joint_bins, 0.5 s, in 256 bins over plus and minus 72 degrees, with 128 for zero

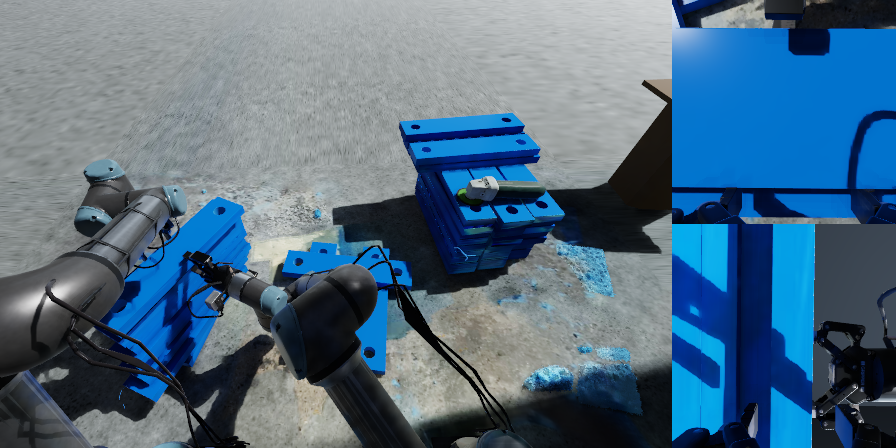R joints 130 -28 80 -232 -68 90, 518 423 357, 48 88 1, -1 0 100, 65. L joints 100 -71 93 -112 -90 -52, 569 538 354, 0 0 -100, -88 48 0, 87. Camera -62 -12 1117, 68 0 -73, -3 -100 -2

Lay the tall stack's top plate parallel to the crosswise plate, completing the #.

128 129 125 130 128 128 190 128 128 128 128 128 128 255
